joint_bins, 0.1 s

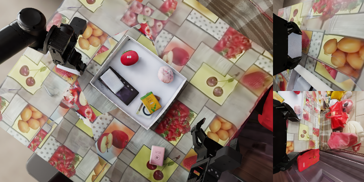R joints 15 -8 1 -124 -5 51 5, 471 -227 204, 83 11 -55, 14 -99 1, 107. L joints -16 37 -30 -60 127 67 75, 286 295 28, -32 -11 -94, 35 -94 0, 84. Camera 372 33 937, 2 1 -100, 65 -76 0

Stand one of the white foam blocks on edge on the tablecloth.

128 128 128 128 128 128 128 255 124 130 119 130 128 125 120 175
